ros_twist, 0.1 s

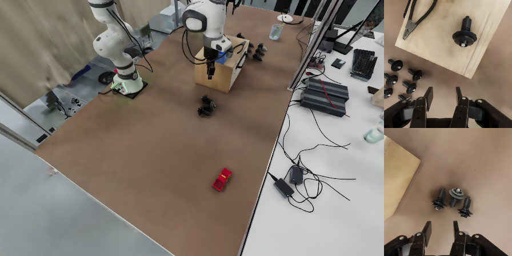R 534 -415 239, 0 -2 -100, 55 -84 2, 41. L 423 98 348, 0 -3 -100, -89 -46 1, 42. Camera 845 -1142 858, -29 49 -82, 87 49 -2

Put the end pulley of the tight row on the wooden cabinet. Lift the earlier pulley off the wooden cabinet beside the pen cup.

right_twist: {linear: {x: 0.052, y: -0.165, z: -0.197}, angular: {x: 0.00, y: 0.00, z: -0.59}}
right_gripper: {position: 0.042}
left_twist: {linear: {x: -0.007, y: -0.270, z: -0.014}, angular: {x: -0.04, y: 0.00, z: -0.49}}
left_gripper: {position: 0.042}
